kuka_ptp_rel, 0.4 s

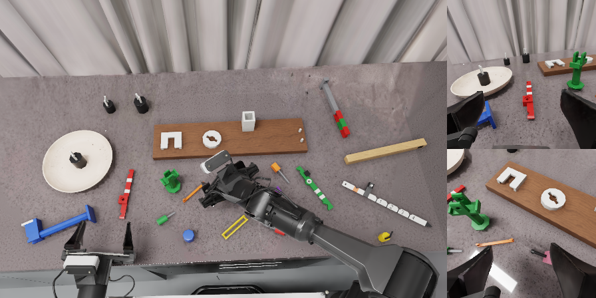R joints 53 89 -65 -23 29 33, 303 18 98, 56 41 -73, 57 -82 -2, 72. L joints -1 -2 3 4 9 2, 187 290 84, 99 -2 -12, -4 -99 -12, 100. Camera 2 9 852, 45 -1 -89, -3 -100 0

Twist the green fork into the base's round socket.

R: PTP_REL {A1 5.36, A2 5.66, A3 -5.31, A4 -3.32, A5 1.25, A6 5.00}
R: GRIP(71.7)
